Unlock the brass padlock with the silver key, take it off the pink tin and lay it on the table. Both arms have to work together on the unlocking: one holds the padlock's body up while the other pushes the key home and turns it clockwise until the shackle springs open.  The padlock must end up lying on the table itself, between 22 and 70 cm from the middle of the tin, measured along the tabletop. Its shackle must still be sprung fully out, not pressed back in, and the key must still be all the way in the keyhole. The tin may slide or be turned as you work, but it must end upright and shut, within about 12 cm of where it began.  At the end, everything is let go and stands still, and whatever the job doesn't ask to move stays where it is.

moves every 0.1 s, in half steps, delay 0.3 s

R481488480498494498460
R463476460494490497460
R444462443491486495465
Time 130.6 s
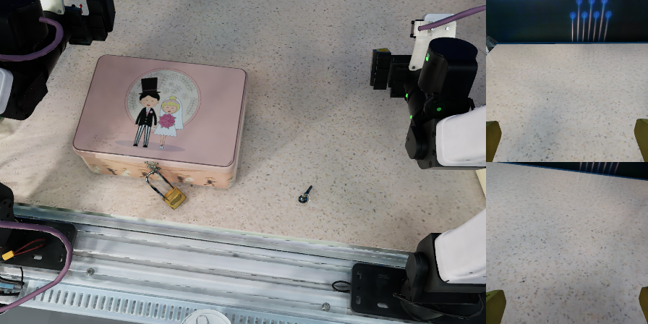C566 R568660372515541590599487490093 L429648392508528596600500492093

R460464457495490495483
R466482452489492493492
R466500442481492492500
R453494429481488490500
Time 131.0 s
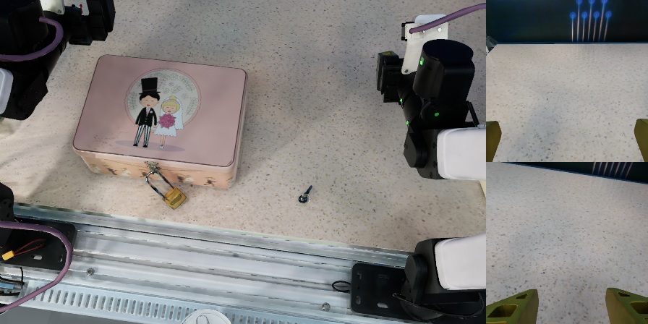C566 R562655368508541591599486497043 L429648392508528596600500492093

R469492446487494492500
R471500445485496492500
R468506442481496490500
R455492433483492492500
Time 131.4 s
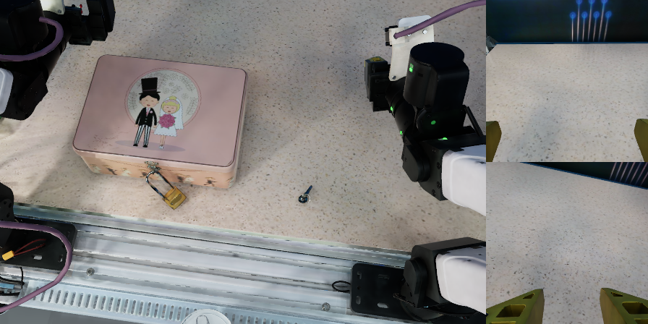C566 R554651361502544590599484505038 L429648392508528596600500492093

R474484453489498495500
R476480457491500495500
R468474456491500495500
R449464448493494495500
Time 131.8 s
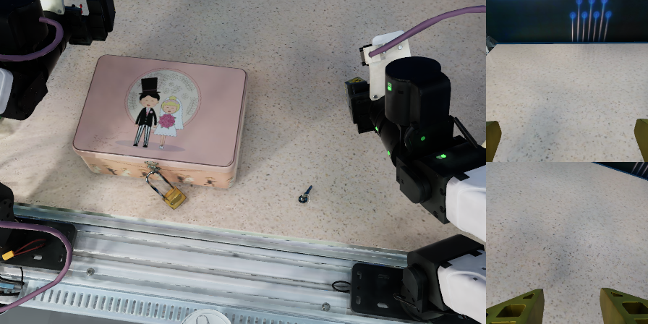C566 R546650352496550587597480516038 L429648392508528596600500492093

R471462463
R477468465496504499500
R473472459494504497500
R453468450494498497500
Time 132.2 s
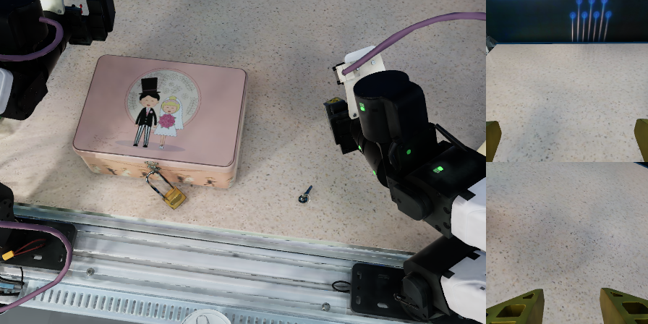C566 R537650344490556582594478526038 L429648392508528596600500492093

R471468465
R478478467496504497500
R471484461495504495500
R451482452493498495500
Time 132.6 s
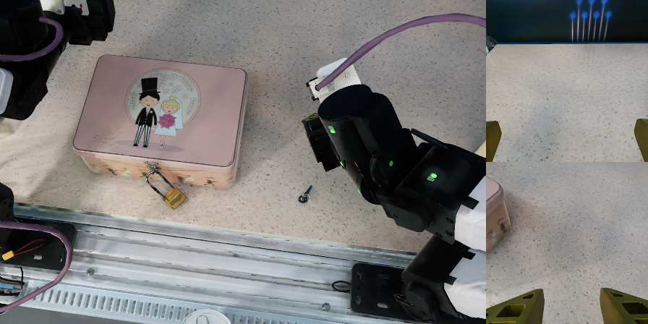C566 R528648336485560579591477535038 L429648392508528596600500492093

R468476470
R472482473498504498500
R468484468498502498500
R446484457496496499500
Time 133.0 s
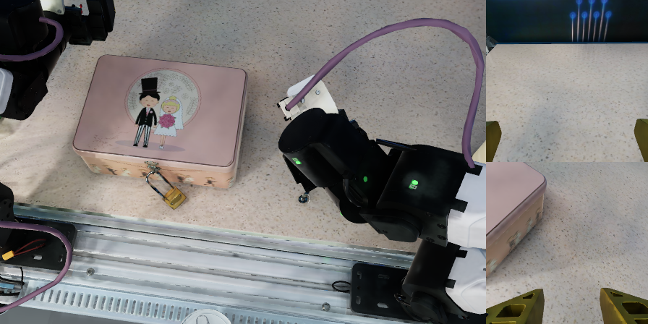C566 R518647327481564574587476544038 L429648392508528596600500492093

R464480472
R464484474498502500500
R460490473498500498500
R441494461496494497500
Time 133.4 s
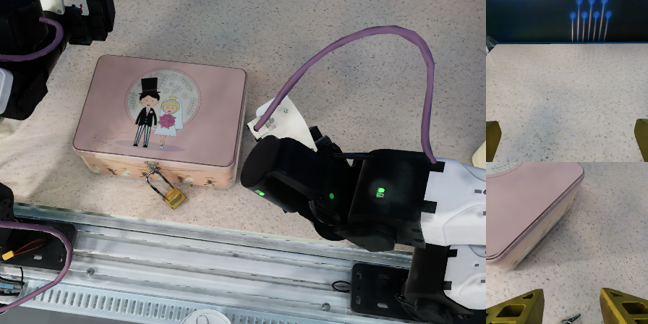C566 R510648320478569569583476550038 L429648392508528596600500492093

R458490475
R457492475498498500500
R450498472496496499500
R435506464494492497500
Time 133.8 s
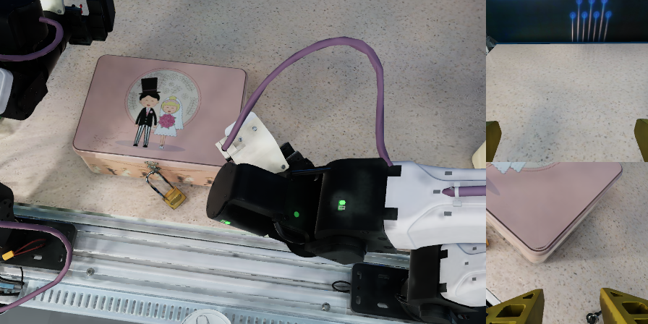C566 R503650315476572566580476555038 L429648392508528596600500492093

R450502474496494499500
R448506474494494501500
R438512474492492503500
R423518469491490505500
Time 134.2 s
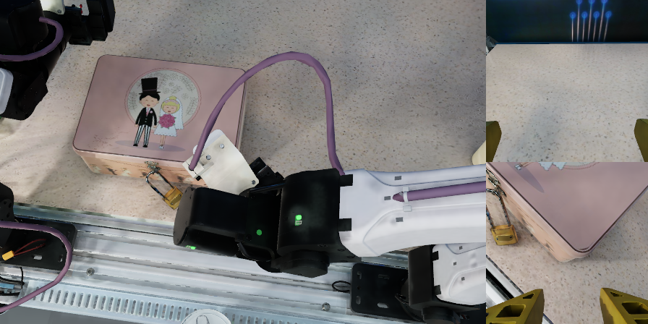C566 R495652310475574562576475560038 L429648392508528596600500492093

R432510474493492507500
R442508485493494509500
R447508495495496509500
R452512500497496506500
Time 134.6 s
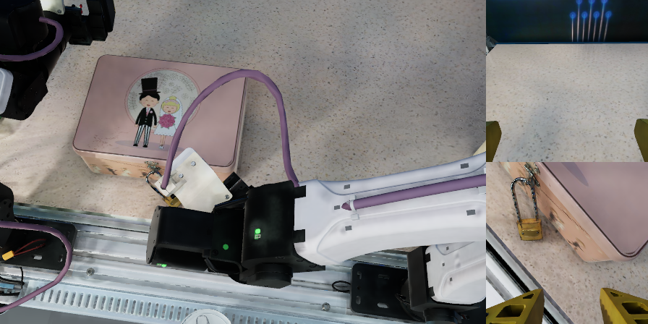C566 R487658305475578558571474565038 L429648392508528596600500492093

R456510502497496506500
R460504503499496506500
R462498503499496506500
R464498505501496506500
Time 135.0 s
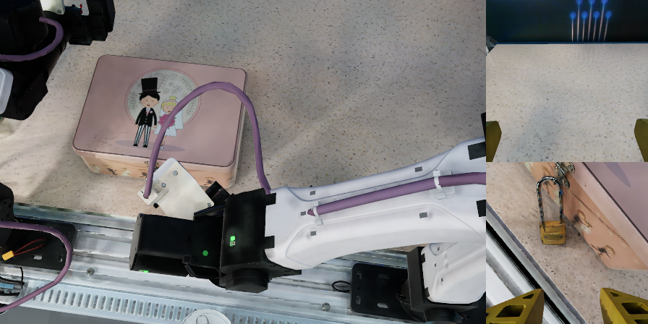C566 R482661304473579555570477568038 L429648392508528596600500492093

R469498506
R471498508501498504500
R471498508
R475494507
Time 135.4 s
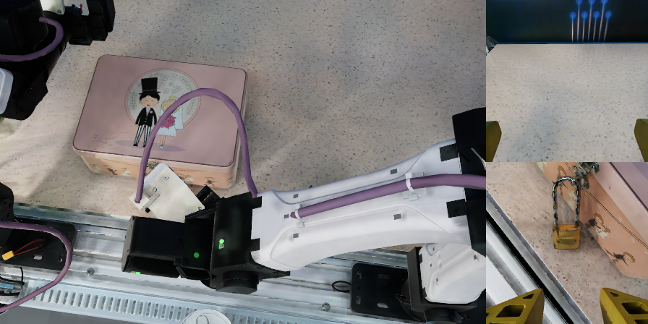C566 R479664303472580553569478569038 L429648392508528596600500492093

R479490507
R483488508
R485488508
R485488508
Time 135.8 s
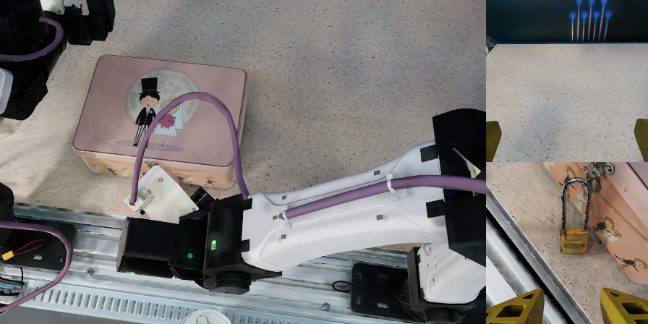C566 R477666303471580553568478570038 L429648392508528596600500492093

R487490506
R492494503
hold
hold
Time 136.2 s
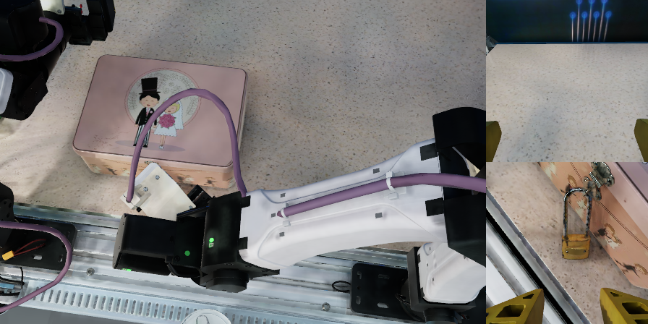C566 R475665304470579553568479570038 L429648392508528596600500492093

hold
R496518519502502502500
R490532534503504506500
R487540540505506507500
R492538531505504507500
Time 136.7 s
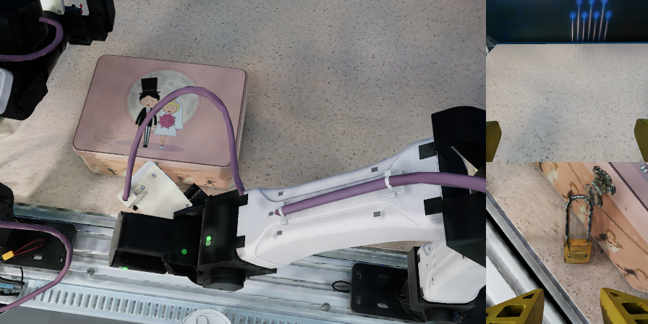C566 R474665304470579553568479570038 L429648392508528596600500492093

R497536521
R500532516
R502530514
R505530509
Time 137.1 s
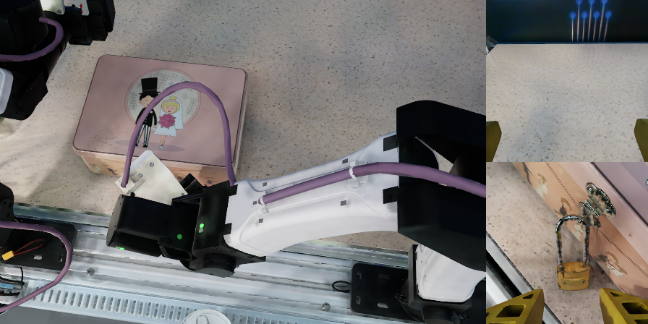C566 R471669309469577555571480567038 L429648392508528596600500492093

R508526503
R510528503
R510528503
R511530505
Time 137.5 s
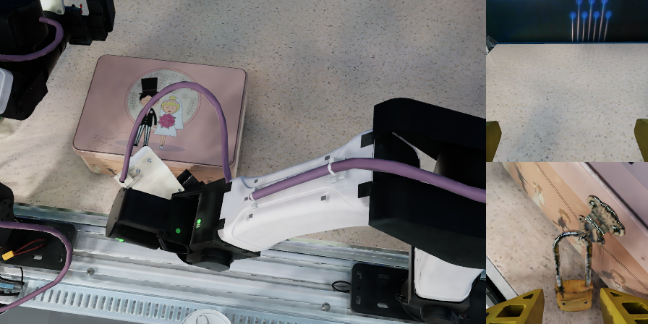C566 R469671313468576557572481567038 L429648392508528596600500492093

R511530505
R512526502
R514520500
R514516498
